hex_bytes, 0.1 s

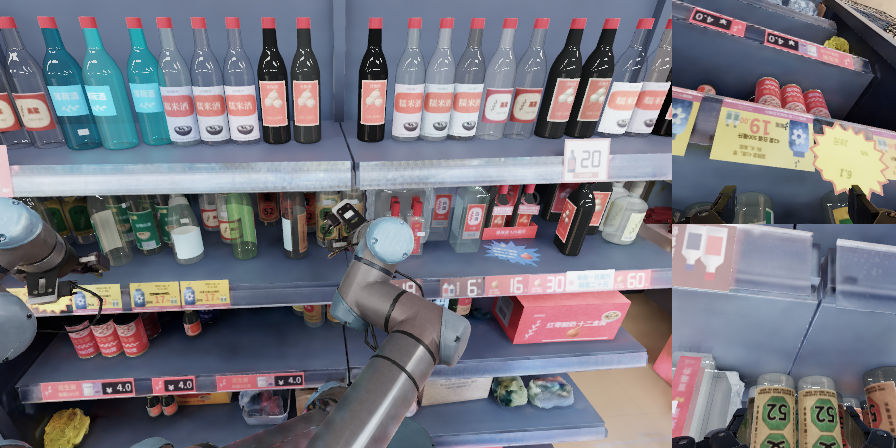R 44 457 774, -15 51 85, -98 2 -19, 78. L -565 467 648, -28 74 61, -93 -7 -35, 87. Camera 538, 0 46 89, 100 0 0

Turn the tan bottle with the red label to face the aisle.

7DA9057A183077C8241E678A7677FA78670679300A
